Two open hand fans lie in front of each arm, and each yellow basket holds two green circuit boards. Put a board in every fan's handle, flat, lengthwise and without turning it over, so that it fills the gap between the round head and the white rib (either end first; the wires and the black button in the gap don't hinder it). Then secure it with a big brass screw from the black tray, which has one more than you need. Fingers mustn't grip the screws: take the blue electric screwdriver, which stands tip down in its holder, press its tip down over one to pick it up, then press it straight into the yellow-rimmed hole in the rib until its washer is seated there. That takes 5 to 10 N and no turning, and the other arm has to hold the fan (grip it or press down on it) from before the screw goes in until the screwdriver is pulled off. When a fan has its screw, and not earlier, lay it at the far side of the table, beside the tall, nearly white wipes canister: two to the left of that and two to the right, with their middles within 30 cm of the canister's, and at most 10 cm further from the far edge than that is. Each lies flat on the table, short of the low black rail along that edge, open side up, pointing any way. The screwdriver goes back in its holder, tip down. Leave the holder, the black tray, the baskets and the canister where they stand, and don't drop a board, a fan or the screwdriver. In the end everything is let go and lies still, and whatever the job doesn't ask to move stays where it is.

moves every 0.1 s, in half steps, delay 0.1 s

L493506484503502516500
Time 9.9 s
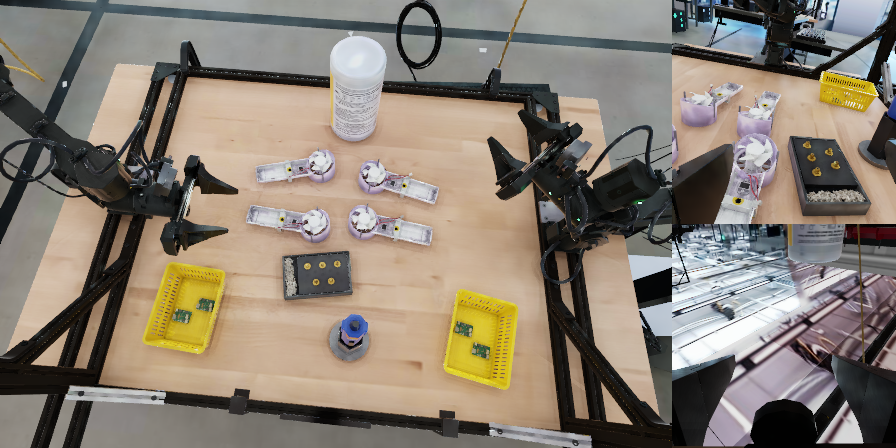C568 R572637347435481574425497433080 L456657314598516492495481402079

L486514471506506532500
L477520452512510553490
L470526442515510565490
L465526434515512573487
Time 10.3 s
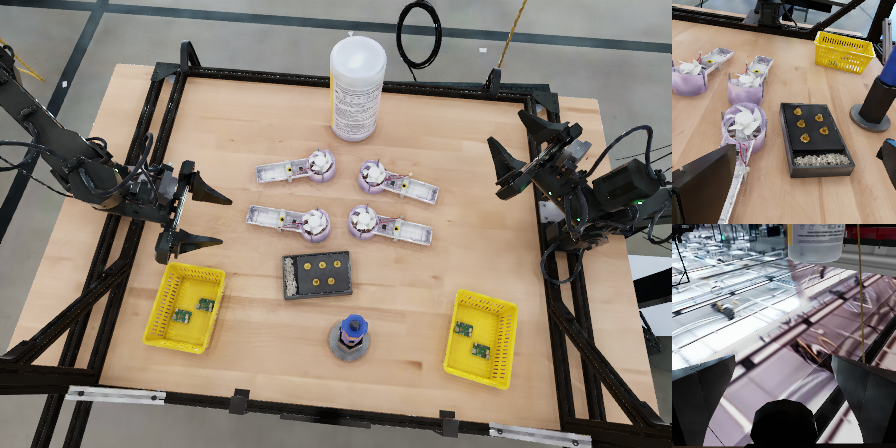C568 R572637347435481574425497433080 L453659308591540490495485401073

L465528436515512575492
L463526434515514575489
L463528436516514577493
L463528436515512575489
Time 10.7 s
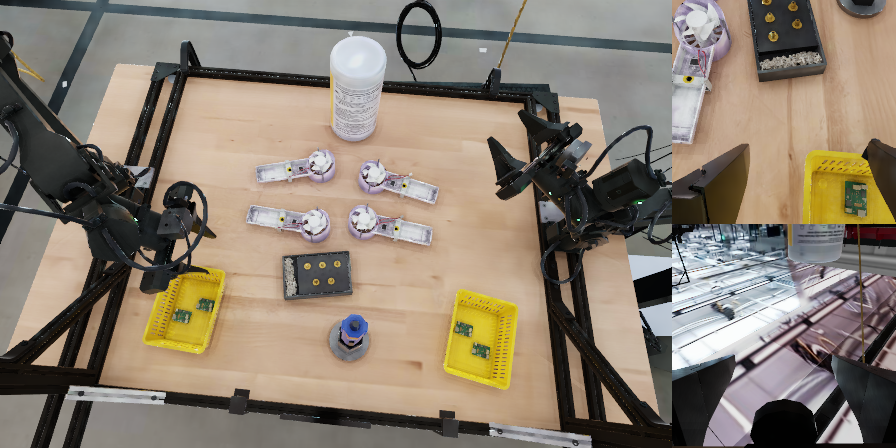C568 R572637347435481574425497433080 L445665295557582491493495400059

L463526436515512575492
L466532442515512565490
L472534448512510557494
L484540467506506534495
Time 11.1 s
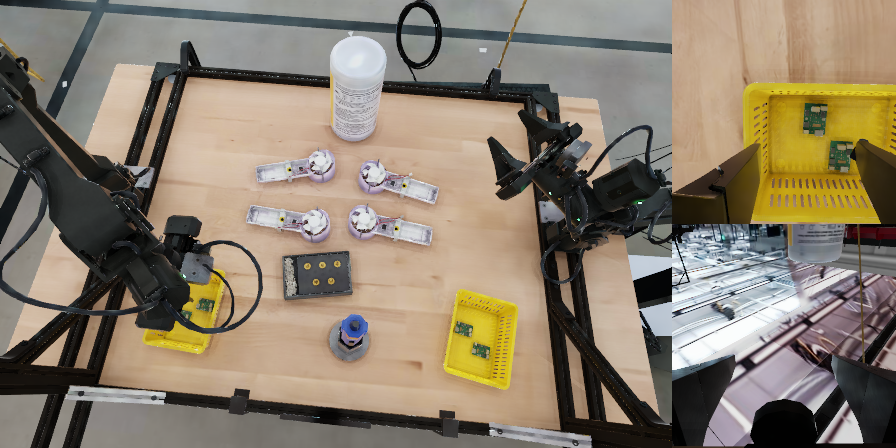C568 R572637347435481574425497433080 L438671283511599499487500401047

L491542483503504516500
L498528494
L498510498
hold
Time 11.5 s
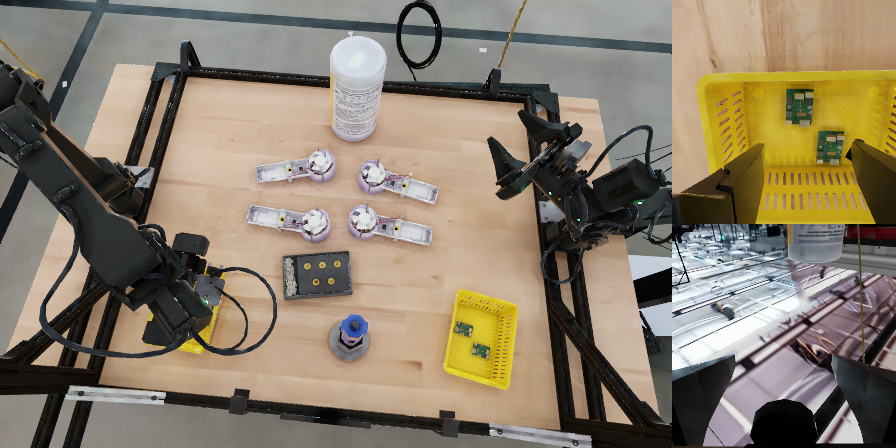C568 R572637347435481574425497433080 L437677280500600501484501401044

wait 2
L500526502
L500552502500504502500
L500562500502506502500
L500556498500506500500
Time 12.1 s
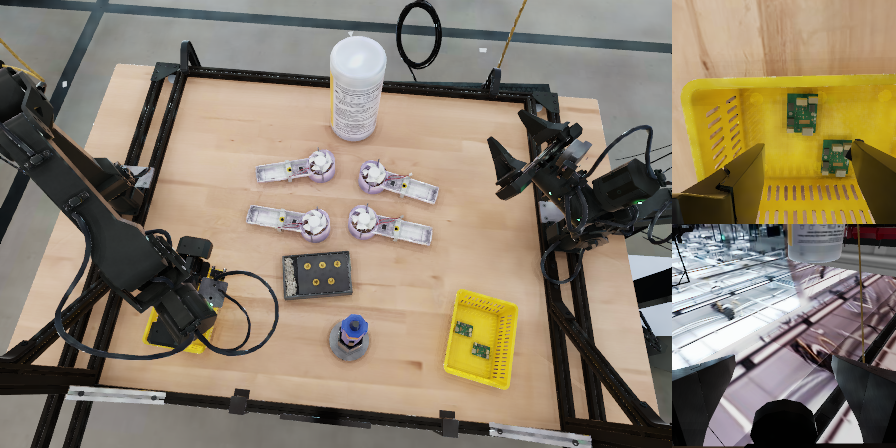C568 R572637347435481574425497433080 L437683280499600501483501402044

L500542500
L500532500500504500500
L500526498
L502526500
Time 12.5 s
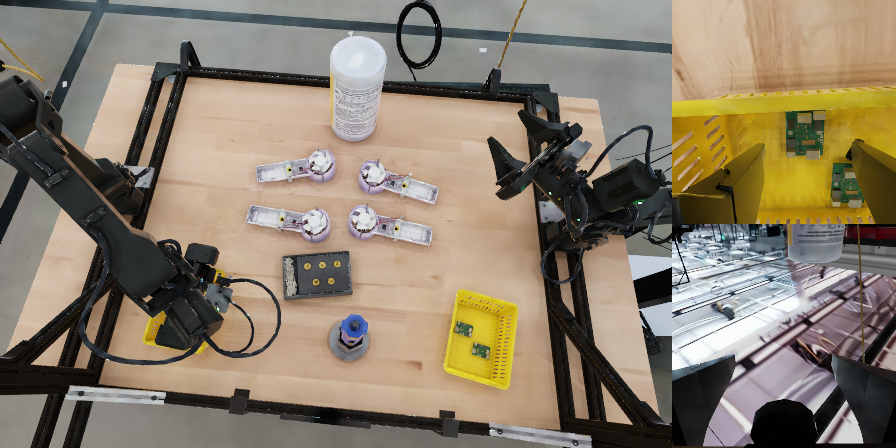C568 R572637347435481574425497433080 L436691280499600502480501402044

L500516500
L500504500
L500498500500498500468
L500500500500500500468
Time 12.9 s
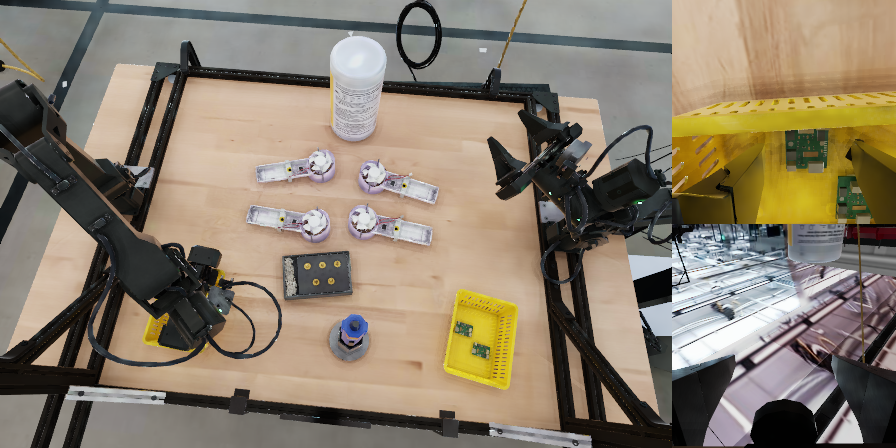C568 R572637347435481574425497433080 L436694280499600502479501402039

L502498498500500500479
L500500498500500500491
L502500498500500500491
L500500502500500500491
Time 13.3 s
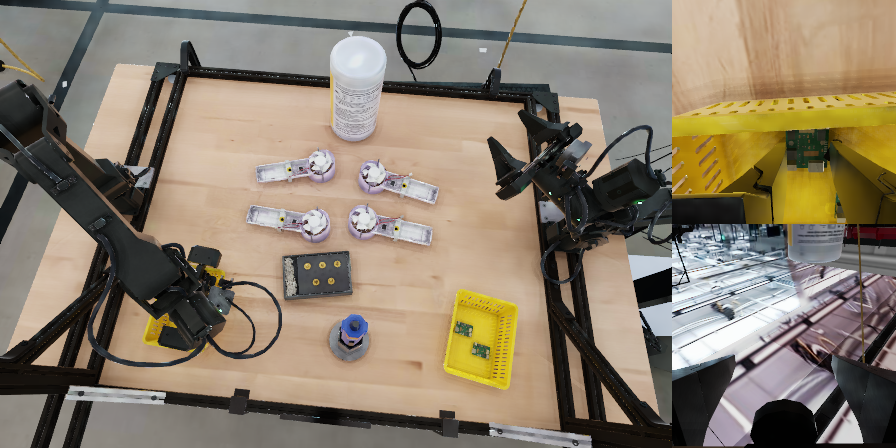C568 R572637347435481574425497433080 L437694280499600502479501402022

L500500500
hold
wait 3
R481498483498488494500 L500468500
R462496467495476486500 L500434502
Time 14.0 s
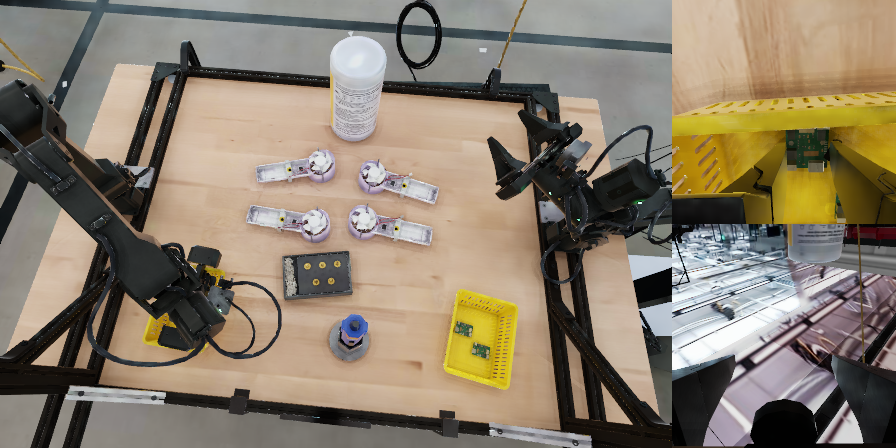C568 R571637347434481573426497433080 L437693280499600501479501402022

R437500438486458477493 L509412509
R424508417482448469493 L516408521
R425520397475444462491 L544444561
R430528391473446456495 L571480595500498500490
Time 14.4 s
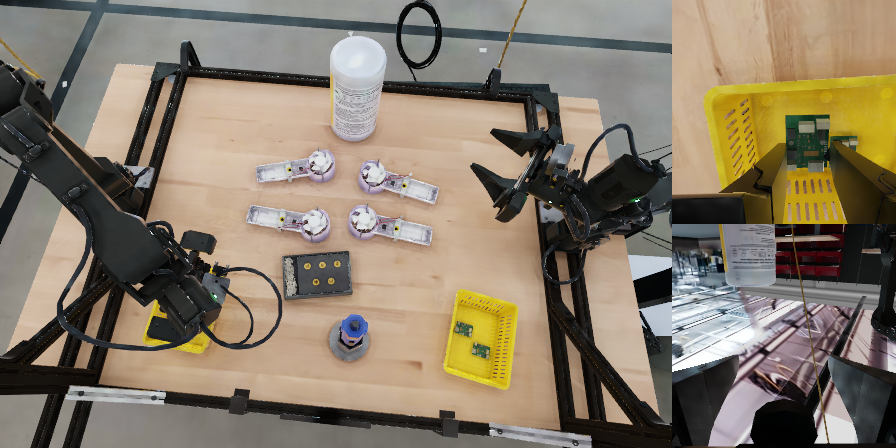C568 R559638333414501551449501414073 L439678283499600501480501402022

R448540383470452450493 L584500614502496500490
R460548383470456446495 L586498614
R480554381472462440492 L584498610500498498490
R494560382469468436494 L580498607
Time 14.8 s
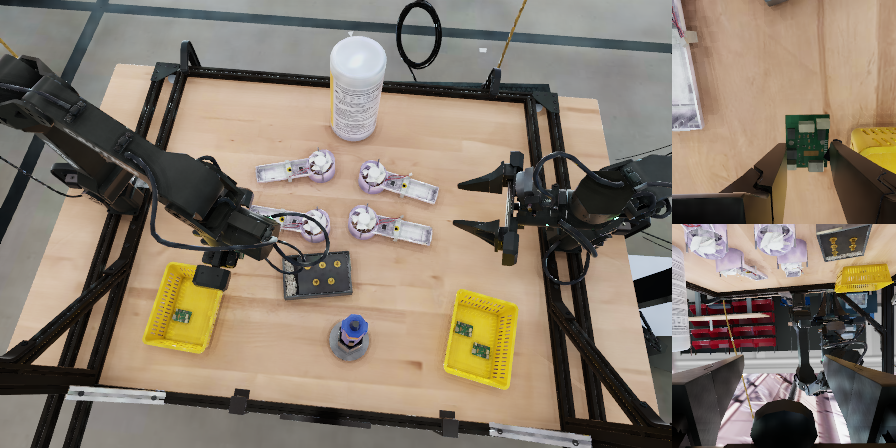C568 R549647310410541518478495403064 L455677305498600501482501402022

R516564383475478432492 L564498586500498498490
R528564390477486429495 L553500570
R545558399483492427493 L533514544
R557558404489496425495 L524524528
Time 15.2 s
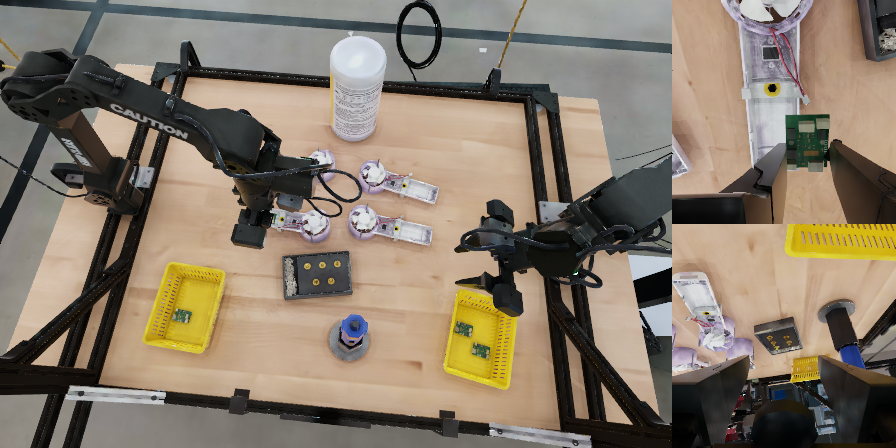C568 R552661288440580497487486402055 L467677321499600500483500401022

R568550415497502428493 L511518511
R571544427501510434495 L502506504
R564542445508512443494
R559542454511510451500
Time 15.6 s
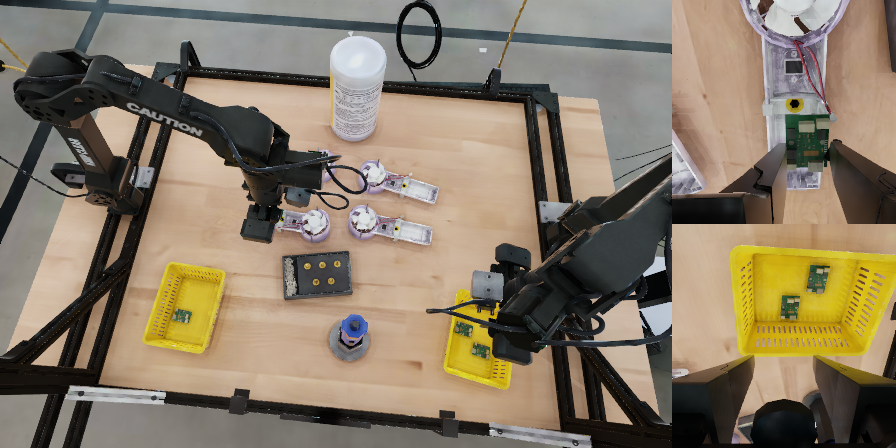C568 R565671272484599497477493403047 L469680323499600500483500401022

R536540473506506472500
R517540487503504488500
R504526498
R502508500
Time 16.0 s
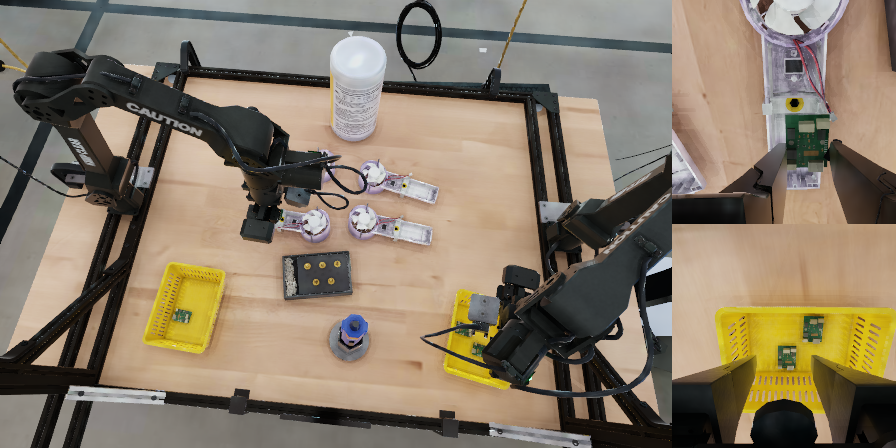C568 R572679267502600501473502404045 L469680323499600500483500401022

hold
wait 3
R488522501 L520514501
R478544504 L542526501502498500490
R474552506 L540530501
